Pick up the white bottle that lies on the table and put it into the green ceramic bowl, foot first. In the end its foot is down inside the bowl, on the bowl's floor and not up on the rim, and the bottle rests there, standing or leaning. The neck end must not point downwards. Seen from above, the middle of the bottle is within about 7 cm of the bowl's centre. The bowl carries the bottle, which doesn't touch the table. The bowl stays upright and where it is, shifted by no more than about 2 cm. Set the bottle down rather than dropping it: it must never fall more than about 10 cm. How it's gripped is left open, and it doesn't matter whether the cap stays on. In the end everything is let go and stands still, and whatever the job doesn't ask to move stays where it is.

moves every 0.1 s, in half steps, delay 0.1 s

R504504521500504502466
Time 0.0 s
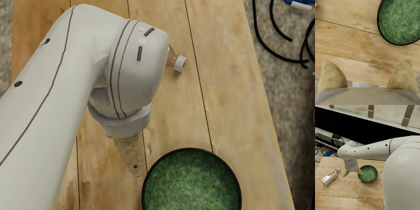C569 R486656296497600498464501593150e445539231

R510510541501510506466
R514520580501522515479
R520528604500532520500
R521536627502542529500
R523540629501550533500
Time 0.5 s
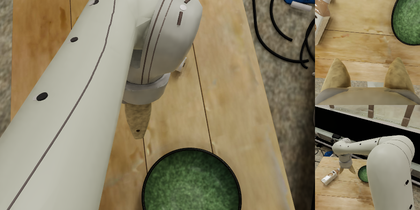C569 R490659317482598502488496599116e454548245

R523546629501552533500e556580617
R519548628501552533500e543582619
R517552626500548531500
R512558621500542529500
R505562597500532520500
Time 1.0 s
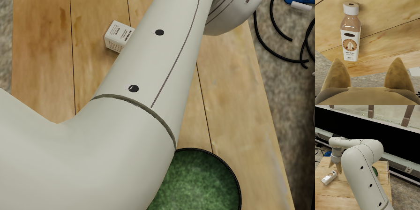C569 R495669349457588519535497593116e465566271

R501560578498520512500e490544602
R493546545497508505500
R491540523
R494520509
R498508502e493496515
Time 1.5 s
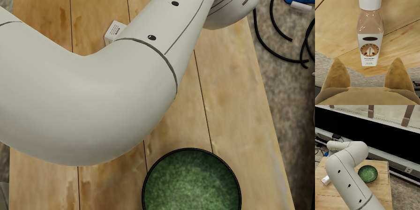C569 R494679361455587522543500590116e464575287

Re491492513
hold
hold
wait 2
R495508503
R491518504
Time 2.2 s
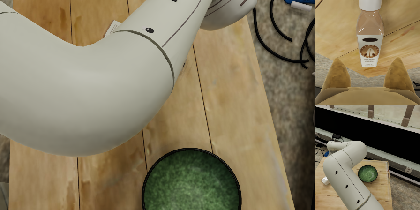C569 R494680361455587522543500590116e463575290

R480534506
R472546509e482502537
R472544509e479500545
R478540506
R485528503
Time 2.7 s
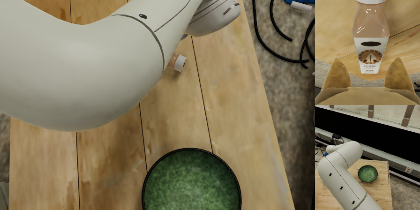C569 R489689363455587522543500590116e460575295

R489518502
R493510503e485498525
R496506501e485498523
R500504500
hold
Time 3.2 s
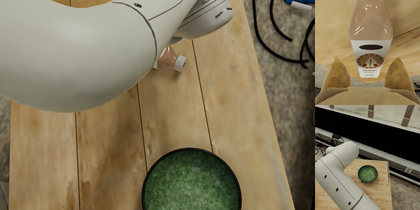C569 R487691364455587522543500590116e459576299

hold
hold
R500502498500500500460
R500502498500500500460
R500500498500500500460
R500500498500500500460
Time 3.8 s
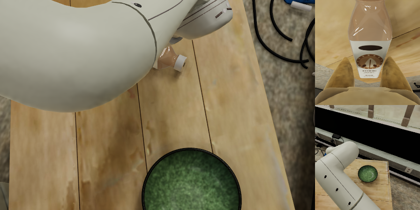C569 R487691363455587522543500590071e459576299

R500500500500500500460
R500500500500500500460
R500500500500500500460
R500500500500500500460
R500484498
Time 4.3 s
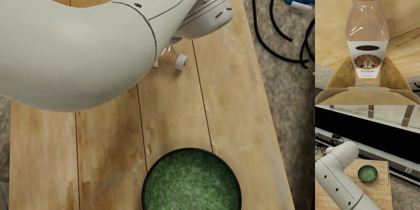C569 R487691363455587522543500590069e458574298

R501468496
R511440478
R517422458e477444485
R534418423501502496490e476432469
R541426400497500493490
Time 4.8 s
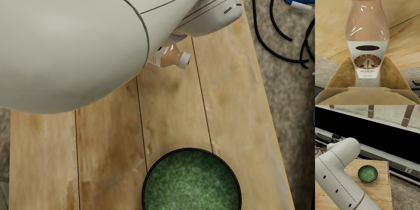C569 R490678355455587521543500590069e456566293

R546440383496500491490
R552454376496502489490
R551464371495502487490
R551470370495502487490
R551478371495502487490
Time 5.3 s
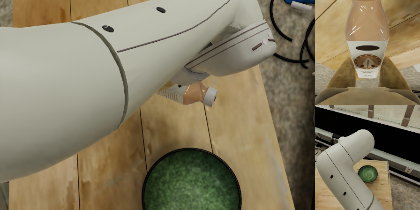C569 R502667324464592517542500591069e454553279

R551486368493502484490
R552496366493502484490
R551502368495502487490
R549516369495502487490
R547524369495502487490
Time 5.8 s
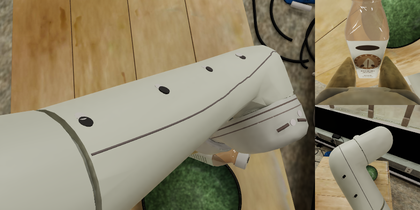C569 R515667291477597511542499591069e454548266

R539534389496502491490
R533540407495504495490
R521538437
R515530456498502498490e515514477
R508516479e507506483
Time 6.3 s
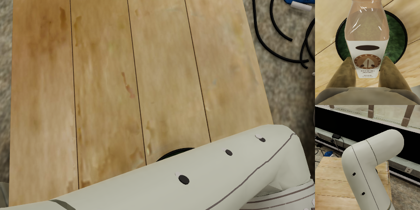C569 R522676271482598508543500590069e457551258

R502504492
hold
hold
R500512500
R500522500
R498530500
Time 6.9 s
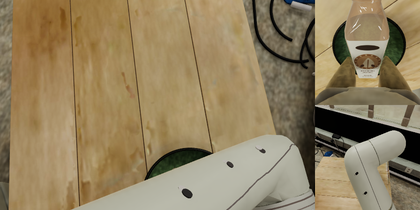C569 R522678271483598509543500590069e459552257

R498534498
R498528498
R498520498
R500508498
R500502500
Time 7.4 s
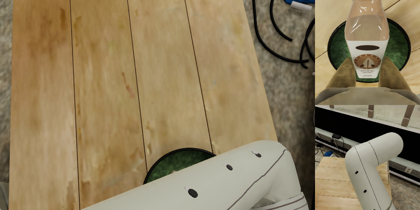C569 R522684271482598508543500590069e461555258

hold
hold
R500500500500500500525
R500500500500500500525
R500498500500500500521
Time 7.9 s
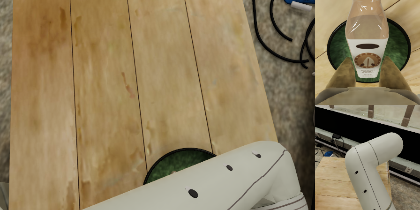C569 R522684271482598508543500590090e461555258

hold
R502484498
R505468497
R504436501
R497410504
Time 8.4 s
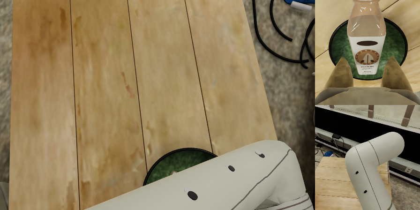C569 R522678270482598508544501590093e458552257

R485400511
R472406517
R472432517
R479456514e471468482
R486480507e486484487
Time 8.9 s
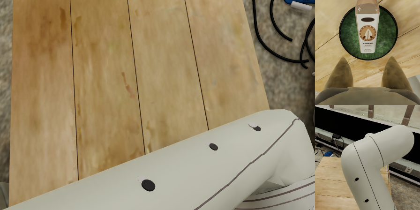C569 R517658273482598508544500590093e450541254

R493492505
hold
hold
hold
hold
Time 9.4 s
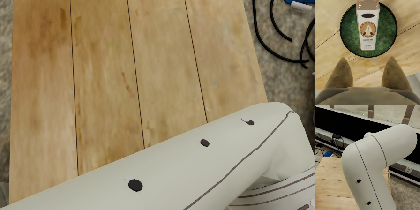C569 R517657273482598509544500590093e449540253

hold
hold
hold
hold
hold
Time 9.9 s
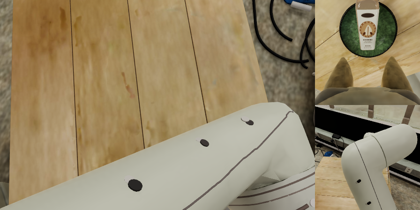C569 R517657273482598508543500590093e449540253

hold
hold
hold
hold
hold
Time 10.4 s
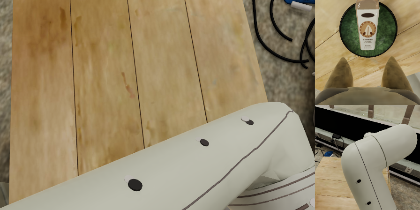C569 R516657273482598508543500590093e449540253

done
